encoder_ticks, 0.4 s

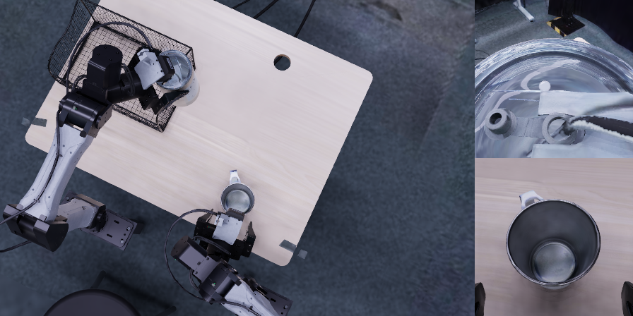R joints 76 47 30 -50 44 59, 154 -97 124, 74 10 -66, 14 -99 0, 97. L joints 1 78 82 -41 34 23, 377 146 332, 68 -54 -50, -62 -78 0, 87. Camera 108 -142 1496, 14 7 -99, 44 -90 0
2911,2584,2386,1480,2549,2719,97,2060,2934,2977,1585,2433,2308,87

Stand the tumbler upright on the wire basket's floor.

2911,2584,2386,1480,2549,2719,98,2169,2931,2977,1562,2443,2321,63
